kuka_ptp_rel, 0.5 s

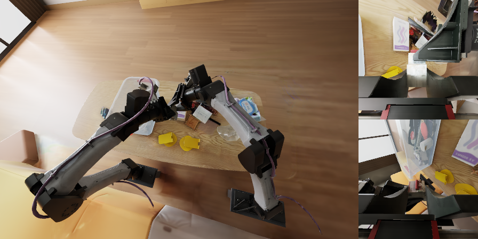R joints 41 133 129 -43 -41 56, 335 156 217, -4 83 -55, 1 -55 -84, 43. L joints -21 65 55 -29 4 -39, 297 158 214, 71 -35 -62, 4 -85 53, 35. Camera 54 -2 728, 38 19 -90, 23 -97 -11

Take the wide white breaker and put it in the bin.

R: PTP_REL {A1 -0.15, A2 -0.57, A3 -0.58, A4 -0.07, A5 -0.10, A6 -0.15}
R: GRIP(69.0)
L: PTP_REL {A1 -0.09, A2 -0.31, A3 -0.10, A4 -0.20, A5 -0.07, A6 -0.06}
L: GRIP(0.0)
